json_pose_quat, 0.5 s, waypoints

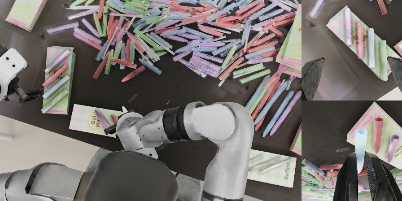R 166 73 69, 20 20 -96, -71 71 0, 10. L 188 324 100, 48 -28 -83, -49 -87 1, 82. Camera 92 -3 951, 15 5 -99, 32 -95 0
{"right": {"position": [0.166, 0.073, 0.069], "rotation": [0.131, -0.379, 0.915, 0.053], "gripper": 0.010}, "left": {"position": [0.188, 0.324, 0.100], "rotation": [0.078, 0.927, -0.238, 0.278], "gripper": 0.082}}

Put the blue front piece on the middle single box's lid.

{"right": {"position": [0.156, 0.134, 0.073], "rotation": [0.149, -0.414, 0.895, 0.068], "gripper": 0.000}, "left": {"rotation": [0.077, 0.927, -0.239, 0.278]}}
